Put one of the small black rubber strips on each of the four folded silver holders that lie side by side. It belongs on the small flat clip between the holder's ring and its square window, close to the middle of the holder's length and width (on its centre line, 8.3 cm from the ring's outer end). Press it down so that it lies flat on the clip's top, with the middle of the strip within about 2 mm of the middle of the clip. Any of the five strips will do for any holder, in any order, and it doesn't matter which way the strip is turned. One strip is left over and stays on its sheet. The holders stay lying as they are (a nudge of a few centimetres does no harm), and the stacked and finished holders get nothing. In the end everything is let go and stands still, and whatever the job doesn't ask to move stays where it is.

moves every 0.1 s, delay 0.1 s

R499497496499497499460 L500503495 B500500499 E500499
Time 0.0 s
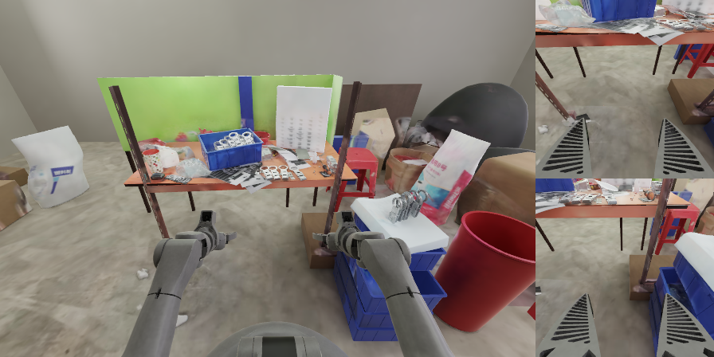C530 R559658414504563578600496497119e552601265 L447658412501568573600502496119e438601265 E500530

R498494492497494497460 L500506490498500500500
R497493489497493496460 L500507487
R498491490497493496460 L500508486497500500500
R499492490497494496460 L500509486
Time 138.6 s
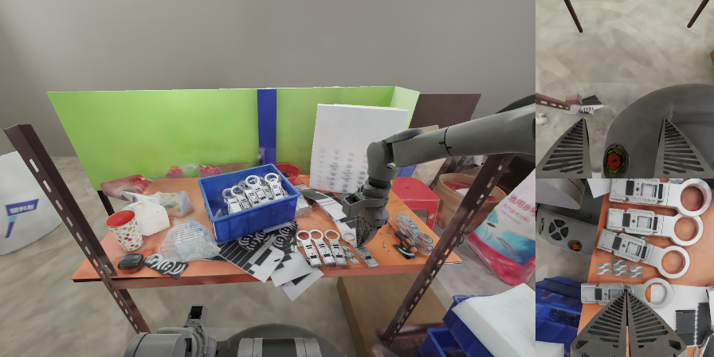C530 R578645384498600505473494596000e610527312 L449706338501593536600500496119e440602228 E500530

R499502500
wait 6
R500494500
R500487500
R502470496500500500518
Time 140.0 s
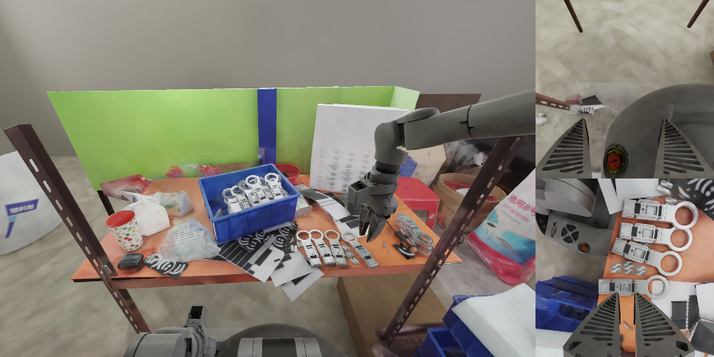C530 R579629379497600504472495596029e614519308 L449706338501593536600500496119e440602228 E500530

R504485502e501485497
R500493505
R499496504
R499497502
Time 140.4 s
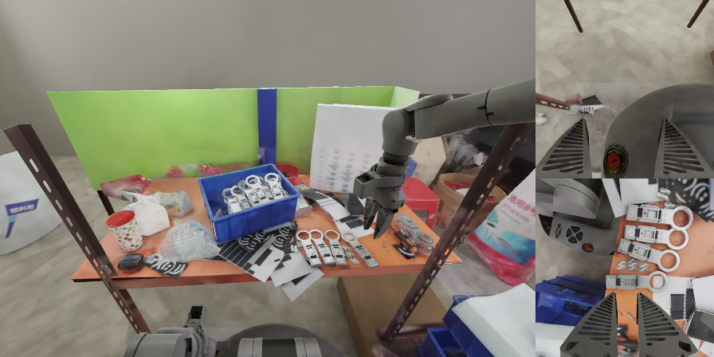C530 R580623377497600505473494596034e616514305 L449706338501593536600500496119e440602228 E500530

R499497502
R500498502
hold
hold
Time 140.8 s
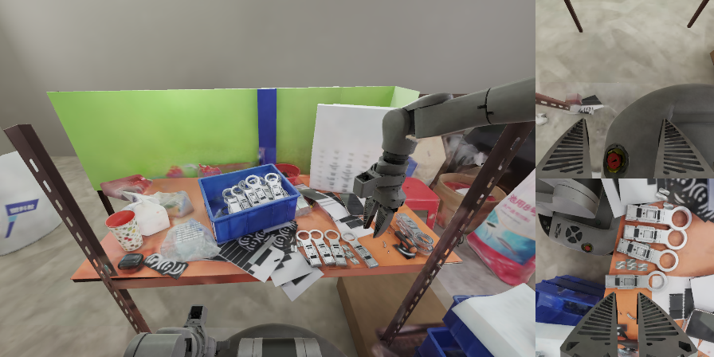C530 R580623378497600505473494596034e616513305 L449706338501593536600500496119e440602228 E500530

hold
hold
hold
hold
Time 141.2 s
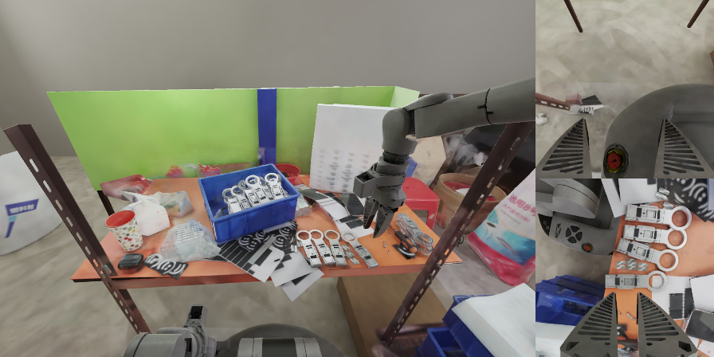C530 R580623378497600505473494596034e616513305 L449706338501593536600500496119e440602228 E500530

hold
hold
hold
hold
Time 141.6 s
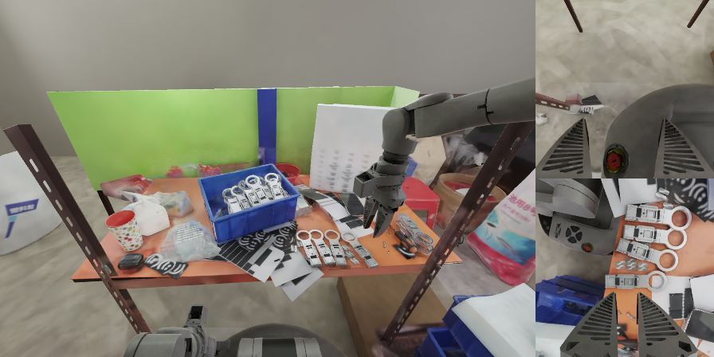C530 R580623378497600505472494596034e616513305 L449706338501593536600500496119e440602228 E500530

hold
hold
hold
hold
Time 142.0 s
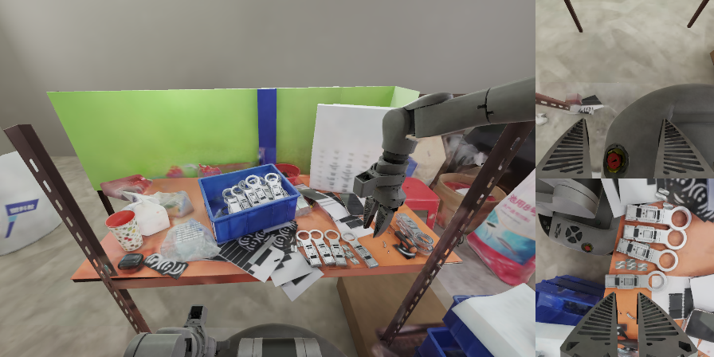C530 R580623378497600505472494596034e616513305 L449706338501593536600500496119e440602228 E500530

done
